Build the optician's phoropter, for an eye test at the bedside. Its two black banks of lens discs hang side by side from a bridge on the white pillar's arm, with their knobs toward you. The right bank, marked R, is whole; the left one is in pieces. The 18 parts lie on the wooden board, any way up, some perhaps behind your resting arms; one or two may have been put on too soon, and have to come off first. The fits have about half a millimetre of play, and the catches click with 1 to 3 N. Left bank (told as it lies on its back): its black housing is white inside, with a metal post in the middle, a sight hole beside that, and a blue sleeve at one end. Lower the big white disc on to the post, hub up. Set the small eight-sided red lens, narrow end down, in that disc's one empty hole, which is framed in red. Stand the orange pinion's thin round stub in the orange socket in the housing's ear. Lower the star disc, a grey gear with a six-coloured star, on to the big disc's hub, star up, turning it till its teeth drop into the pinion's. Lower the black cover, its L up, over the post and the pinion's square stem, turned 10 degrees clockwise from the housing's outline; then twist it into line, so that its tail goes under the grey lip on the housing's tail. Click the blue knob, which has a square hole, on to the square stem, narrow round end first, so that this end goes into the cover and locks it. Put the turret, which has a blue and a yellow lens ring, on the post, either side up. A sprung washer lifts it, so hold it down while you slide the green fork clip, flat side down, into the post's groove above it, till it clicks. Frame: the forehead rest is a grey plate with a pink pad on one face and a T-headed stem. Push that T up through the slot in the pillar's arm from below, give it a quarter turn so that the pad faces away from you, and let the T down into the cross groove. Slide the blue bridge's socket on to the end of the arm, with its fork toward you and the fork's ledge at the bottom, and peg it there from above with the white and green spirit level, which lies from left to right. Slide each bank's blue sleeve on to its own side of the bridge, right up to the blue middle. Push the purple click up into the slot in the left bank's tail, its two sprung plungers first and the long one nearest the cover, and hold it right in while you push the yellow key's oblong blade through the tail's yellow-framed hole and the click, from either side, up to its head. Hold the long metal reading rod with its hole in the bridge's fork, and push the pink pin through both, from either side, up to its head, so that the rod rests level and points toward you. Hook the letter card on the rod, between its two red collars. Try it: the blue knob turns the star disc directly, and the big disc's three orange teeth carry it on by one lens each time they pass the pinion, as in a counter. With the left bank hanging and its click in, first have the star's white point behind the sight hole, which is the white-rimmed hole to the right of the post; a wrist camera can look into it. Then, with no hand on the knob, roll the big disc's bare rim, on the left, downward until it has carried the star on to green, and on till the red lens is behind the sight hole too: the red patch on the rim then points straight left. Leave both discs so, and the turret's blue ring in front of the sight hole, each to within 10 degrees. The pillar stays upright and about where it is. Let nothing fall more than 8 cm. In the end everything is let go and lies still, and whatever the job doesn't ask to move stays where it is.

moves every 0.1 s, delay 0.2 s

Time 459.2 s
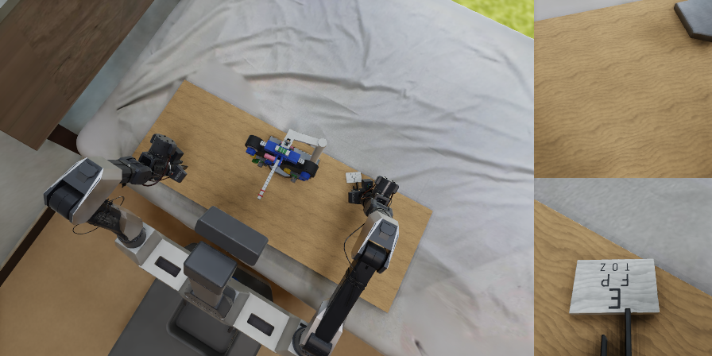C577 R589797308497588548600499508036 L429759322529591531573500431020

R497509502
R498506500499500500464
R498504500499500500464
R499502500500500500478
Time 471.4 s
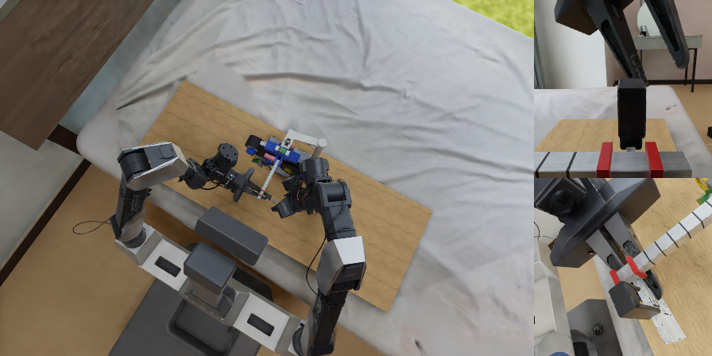C577 R506729282440580500569551552024 L500741290586527458455503411005

L499498501
L499497501
L499498501
hold
hold
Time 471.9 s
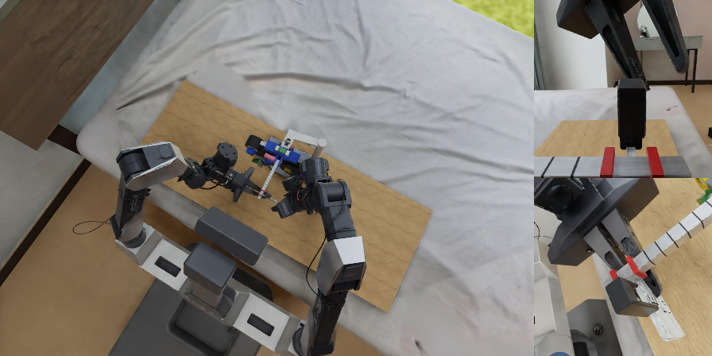C577 R506729282440580500569551552024 L500740290587527458455503411005

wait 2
L499501500
L498501501
L496501502500499499496
L495501503
L493501503
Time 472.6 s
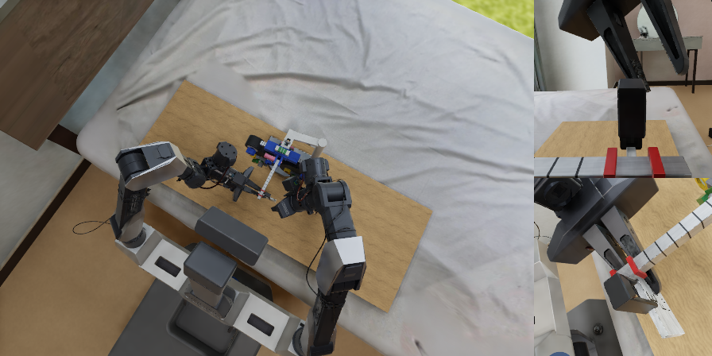C577 R506729282440580500569551552024 L499740291587526458456504411005

L493500504
L495500503
L496500502
L495500502
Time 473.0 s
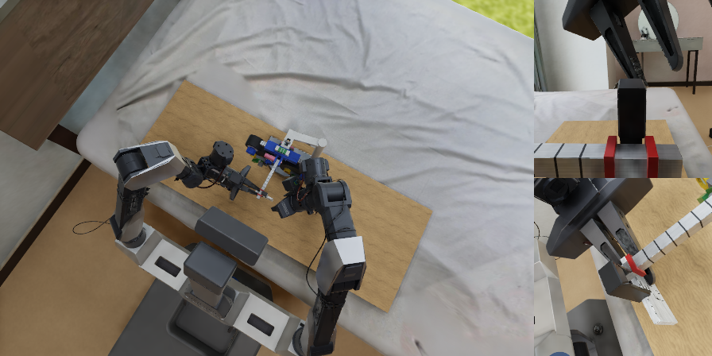C577 R506729282440580500569551552024 L497740291587526458456504410005

L495500502
L495500503
L496500502
L497501501
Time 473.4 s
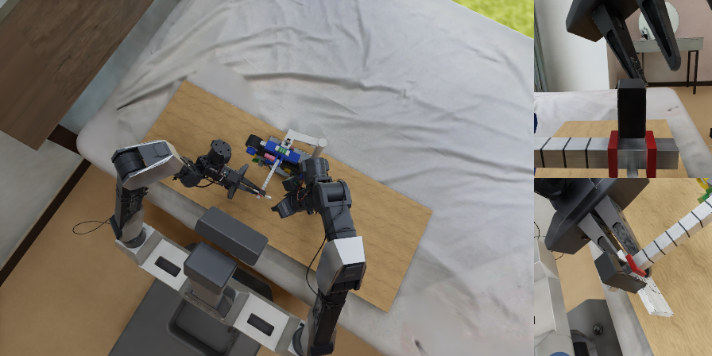C577 R506729282440580500569551552024 L496740292587526458456504410005

hold
hold
hold
hold
